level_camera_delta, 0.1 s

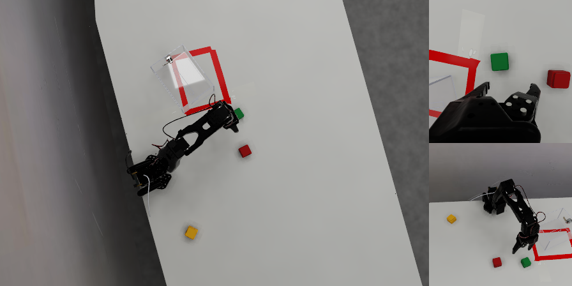R 46 1259 170, 13 99 10, 47 3 -88, 56. Camera 1324, 0 100 7, 100 0 0

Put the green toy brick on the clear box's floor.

R512506512497495502499
